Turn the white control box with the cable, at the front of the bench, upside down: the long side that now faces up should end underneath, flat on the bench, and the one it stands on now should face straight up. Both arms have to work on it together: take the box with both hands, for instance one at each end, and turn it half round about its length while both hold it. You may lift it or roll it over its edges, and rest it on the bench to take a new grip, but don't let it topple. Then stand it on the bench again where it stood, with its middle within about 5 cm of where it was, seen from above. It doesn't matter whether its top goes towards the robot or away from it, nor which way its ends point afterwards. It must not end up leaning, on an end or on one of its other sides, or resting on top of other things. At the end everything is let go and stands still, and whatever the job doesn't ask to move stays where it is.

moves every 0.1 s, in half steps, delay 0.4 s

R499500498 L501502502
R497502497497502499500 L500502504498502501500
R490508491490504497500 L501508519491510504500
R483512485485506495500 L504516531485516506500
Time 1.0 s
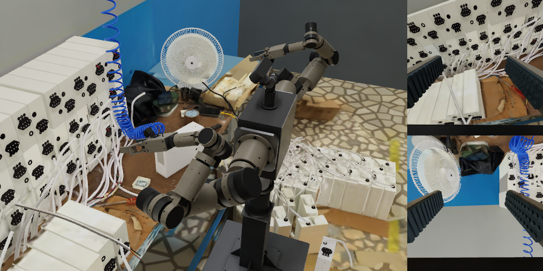C534 R560714750414537534462497408076e668718760 L436699531416539537548524584076e475716470

R473518474477512490491 L507528551478526509467
R463526465466516485491 L508536568470534510467
R453536458457520483493 L508548585464544512477e470524527
R448542450449522479500e451382436 L512558601462552513494e464532534
R445548449445524476500e429390446 L512566607465554510500
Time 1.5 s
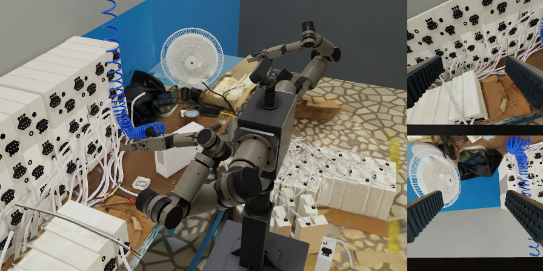C534 R556716747416543534458489410075e667710755 L436701536418539542555533576072e474717471

R443552447441528476500 L513568609467556509500
R446556446441528476500 L512570605474554506500
R450556449441528476500 L510572601480552504500
R452556450439526477500 L510574597486548503500
R455558451439526477500 L512572594493546503500
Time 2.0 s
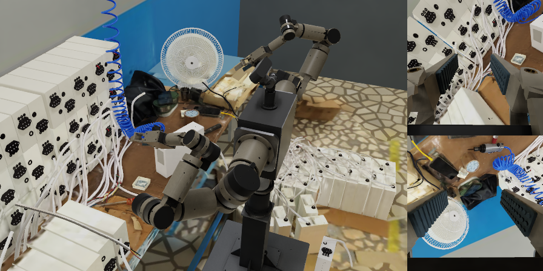C534 R542727733433571521437459434067e654681742 L440716563439548563575561527044e467725477

R458560454438528475500 L509572589499544503500e483574539
R461562457438526475500 L508572585505542502500e489582539
R464564458439526477500 L510574580510540503500
R467564459439528477500 L508576574512538504500
R470566462439526477500 L506578569514536507500
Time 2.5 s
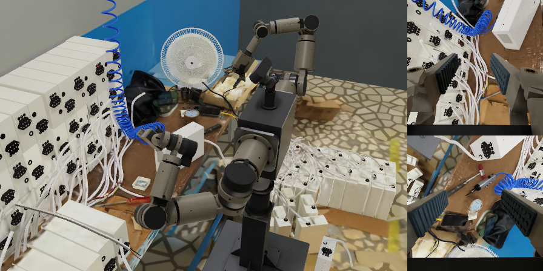C534 R528742718452587487415451483067e628669747 L443735591471555578572566481044e461739487

R473568465438526475500 L509578565517536510500
R479568468438526475500 L508580559517534510500
R479570469439526477500 L508580553517532510500
R483568472442526478500 L509576544514532514500
R489566477444524477500 L508574536510532515500
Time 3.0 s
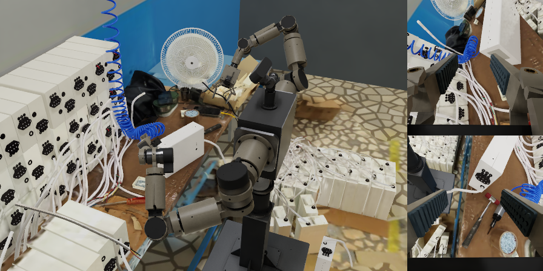C534 R518760707462576447408476531067e607678767 L445755613500543590556575464044e461761496

R491556482453520480500 L506562526505526513500
R495548487464518484500 L506552519502522510500
R496534491472512490500 L503538514501516508500
R500524494482508492500 L501524508500510504500
R499514498491504495500 L501514504499506503500
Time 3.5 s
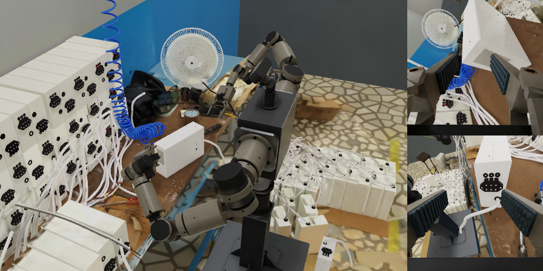C534 R512777699459546421418519554067e594705786 L447776625524534591531586460044e464775508

R500506500 L501504502499502503500
hold
hold
hold
hold
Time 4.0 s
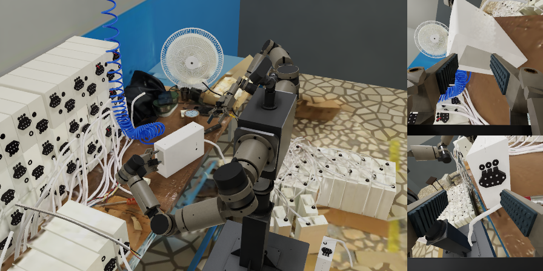C534 R511784698455535417425536556067e591718790 L448784628533535588522588457044e464776515

R485518484498500501500 L493522503506500498500
R469536469 L486544508511502496500
R460544458 L487554516517502493500
R452546450 L489558522520500492500
R461534455500502500500 L497544520518500491500
R469522465 L506526519516500492500
R480510478 L508512516509500494500
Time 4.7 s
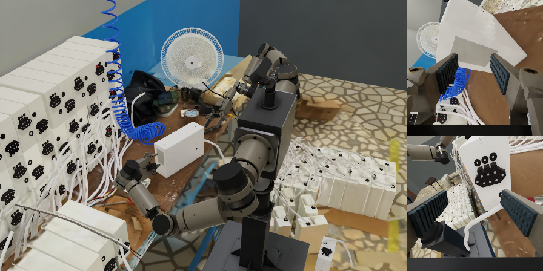C534 R506790693455534417425536556067e584723790 L446790629534529589522590462044e466778517

R490502485 L509504512
R492502490 L507502508
R493500492 L507502508
R493500494 L507500506
R496500495 L505500502
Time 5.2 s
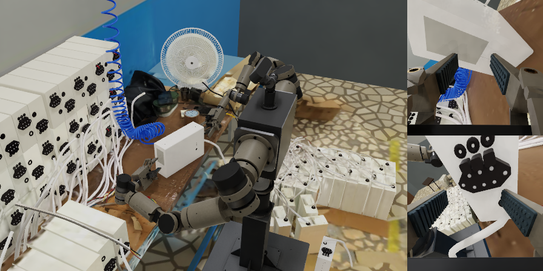C534 R497797684454534418426536556067e574734787 L446799634536515592528593474044e469784525

L503500501
L501500502e508508510
R499500498 Le508510510
L503498503
hold
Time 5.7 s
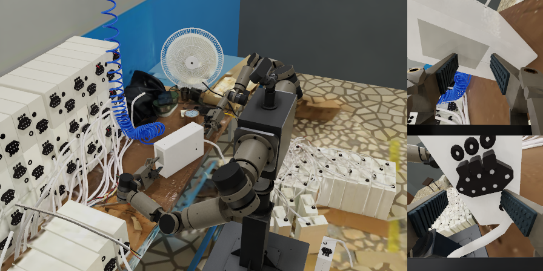C534 R496797683454534418425536556067e572736787 L447799636536515592528593474044e470785525

hold
hold
R499500498
hold
hold
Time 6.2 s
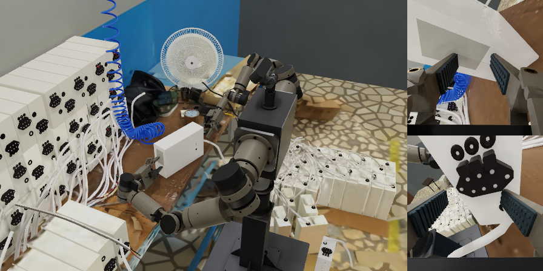C534 R496797682454534418426536556067e572736787 L448799636535515592528593474044e471786526

hold
hold
hold
R497500499 L503500501
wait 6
R499498498
L501498502
R500490500 L503490501
R500484500 L503484501
R497474499 L504476500
R497466499 L506468498
R496462501 L509466496501498497500
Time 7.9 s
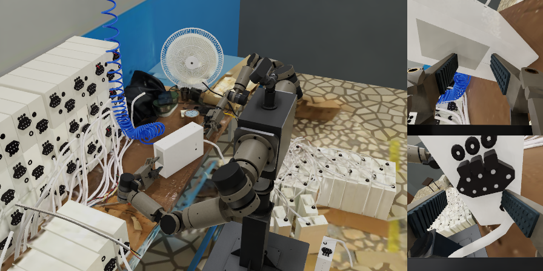C534 R495797682454534418426536557068e572735787 L448798636535515592528592474044e471786526

R493462503500498500500 L513464495
R491462504497498497507 L518464491499498492500
R491462504496500495500 L518464491497498488500
R488468503494504490500 L518472491493496483500
R487472501491506482500 L518478491489496478500
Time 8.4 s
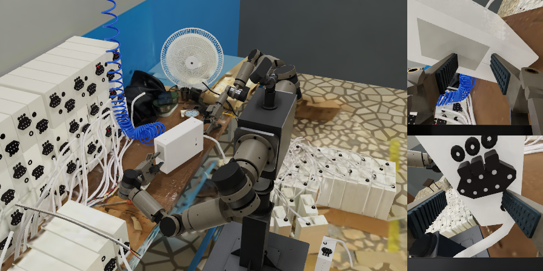C534 R495789683454535418426537557070e572729786 L449790635535514593529592475044e471786522

R487482501489506477500 L518486491486496471500
R486488501485508474500 L518490491486496465500
R485490500482512466500 L517494493484496459500
R484492498480514461500 L513496495482494455500
R486492497477516459500 L509496496480496454500
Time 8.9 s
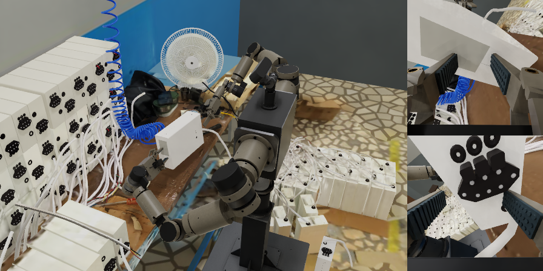C534 R492781685456535417435551556071e570719783 L455783633534515593546583470044e471786516

R486494497477518458500 L507496497478496451500
R488494496477518458500 L501494497478496451500e492492512
R488494496476518456500 L499494498477500453500e488488520
R488496498477518453500 L497494503475500454500
R490496497478516455500 L497494503475500452500
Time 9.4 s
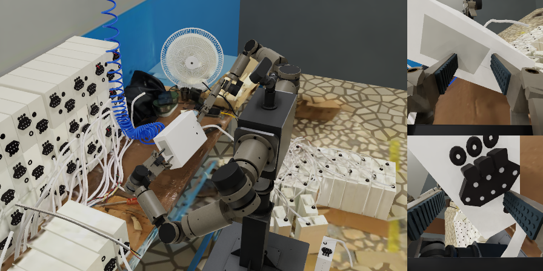C534 R487780685457535417468581550072e566713779 L459782631538516591578548460045e470785514

R488498498476518456500 L496494501476500451500
R489500500476518456500 L496494501476500451500
R493500503476518456500 L499494503476500451500
R493500503475520454500 L499496503475500452500
R493502505475520454490 L499496503475500452500
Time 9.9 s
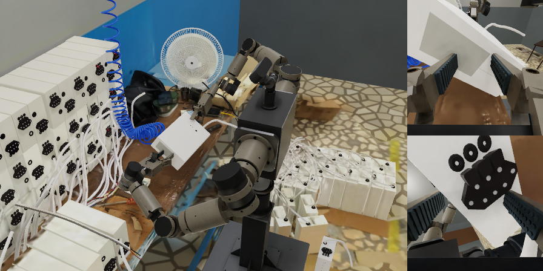C534 R484779685457535417517594530073e562709775 L459782631545518587589494455045e467780517

R493502505475518454490 L500496504476500451500
R495504504475518454504 L500498504476500451500
R496504506475518454500 L500498504476502451500
R498504505475518454490 L500498504476500451500
R499506503475518454490 L498496505476498451500
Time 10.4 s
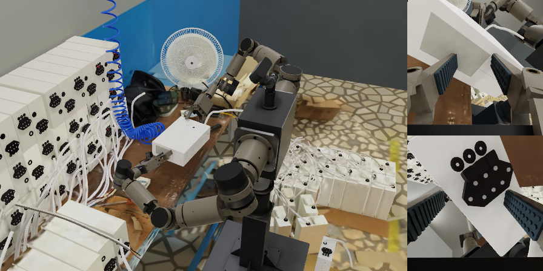C534 R482780687457535417561579501074e559708772 L458781631553514584573442464046e463775523

R501506502473518453504 L496498506477498449500
R504508499471516453500 L493500509479496448500
R505510496470514456490 L491502510478492451500
R507510495470514456490 L491504510475490454500
R508514493472510457504 L490508508475490458500
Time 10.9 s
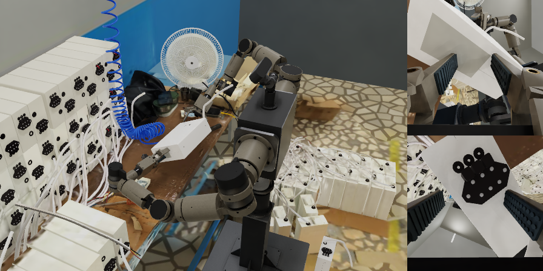C534 R482782689457534416587540472073e557708770 L456781632557506582535408483046e462772529

R509518490474508461500 L488512507474488463500
R508522488474508467490 L488516507476488471500
R508526488478504472490 L490520508478490477500
R507528486483502479504 L490522508481490484500
R505528485483502485500 L488522509484490491500
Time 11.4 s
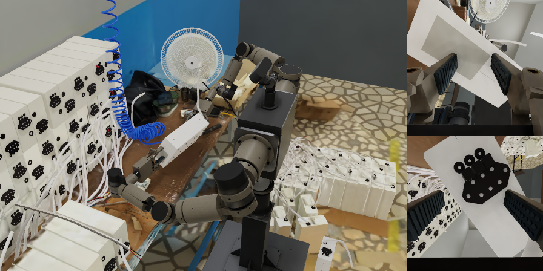C534 R484786688460528413589491456074e554713769 L452783634549502587490401507046e463774527

R504524488487500490500 L490520508488492496500
R504522488491498495500 L495518509491494499500
R501516491493498498500 L498512507494496500500
R500510494 L500506504496498501500
R500504494
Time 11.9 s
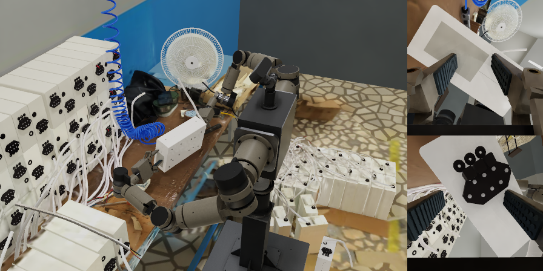C534 R486793685462519409584465458073e550724768 L447789636539512591472407524046e463774522

R499500496 L503498503
L505498502
L505496502
L505496502
L505496502
